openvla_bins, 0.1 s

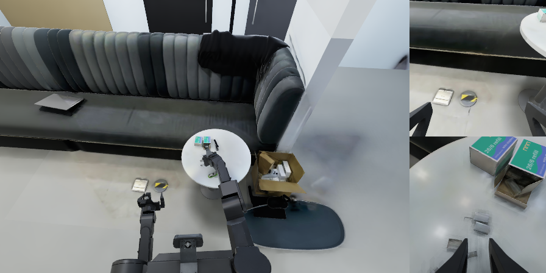R 8 140 1404, -35 -6 93, 87 -38 31, 22. L -306 345 1211, -6 -52 85, 100 -4 5, 99. Camera 1229, 0 -62 -78

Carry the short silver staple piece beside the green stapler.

128 129 129 128 128 128 55 128 128 128 128 128 128 253
